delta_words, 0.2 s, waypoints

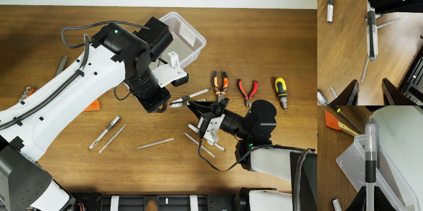R 105 606 234, -85 15 50, 23 -75 62, 10. L 10 553 211, 34 93 -12, 51 -29 -81, 26. Camera 747, 1 93 36, 100 -1 0

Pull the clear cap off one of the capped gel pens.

R left 1 up 1 tipaway 1 close 10 L right 7 down 1 away 2 tipaway 1 cw 1 tipright 1
